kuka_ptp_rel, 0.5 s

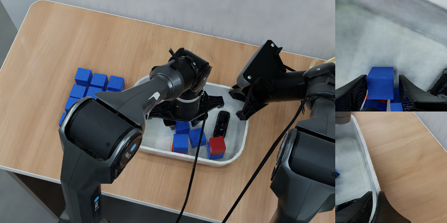R joints -10 111 -68 52 60 -105, 379 -51 68, 15 66 -73, 94 -33 -11, 10. L joints -23 103 -62 1 56 -48, 293 48 33, -2 2 -100, 45 -89 -2, 43. Camera -115 -28 959, 41 11 -90, 26 -97 0

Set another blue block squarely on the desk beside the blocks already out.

R: GRIP(5.2)
L: PTP_REL {A1 0.26, A2 -2.35, A3 -2.68, A4 -0.15, A5 5.03, A6 0.88}
L: GRIP(0.0)
